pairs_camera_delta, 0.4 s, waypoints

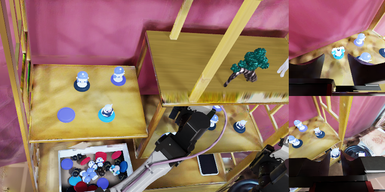R 376 189 955, 34 -49 80, 88 46 -9, 29. L 154 39 1026, 25 -65 71, 93 37 0, 72. Camera 1158, 22 -57 -79

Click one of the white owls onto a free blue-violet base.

R: grip=-15 | L: position x=+71 y=+26 z=-54 rotation rx=-0.1 ry=+10.5 rz=+9.7 grip=-16
